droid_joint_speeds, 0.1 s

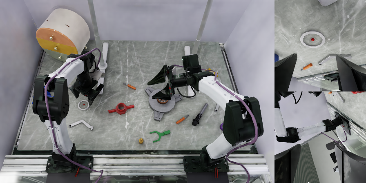R joints 15 92 61 -21 -63 63, 276 -57 210, 3 94 -35, -39 -31 -87, 69. L joints -9 109 81 -64 -1 22, 307 271 60, -5 0 -100, -52 -85 2, 81. Camera -175 42 954, 51 -4 -86, -1 -100 4

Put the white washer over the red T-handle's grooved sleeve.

[0.00, 0.00, 0.00, 0.00, 0.00, 0.00, 0.22, 0.03, 0.02, -0.08, 0.11, 0.00, 0.05, 0.10]
